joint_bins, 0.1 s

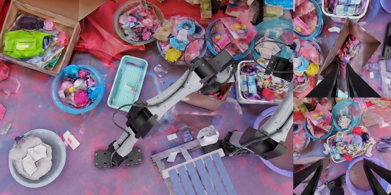R joints -39 78 98 -84 -7 -11, 233 -399 304, 42 -18 -89, -43 -90 -2, 98. L joints -58 115 119 -72 0 29, 246 -151 209, 19 -31 -93, -98 -9 -17, 19. Camera -104 140 1178, 30 -4 -95, -9 -100 1

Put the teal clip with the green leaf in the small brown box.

128 128 128 128 128 128 255 139 121 122 122 132 143 52
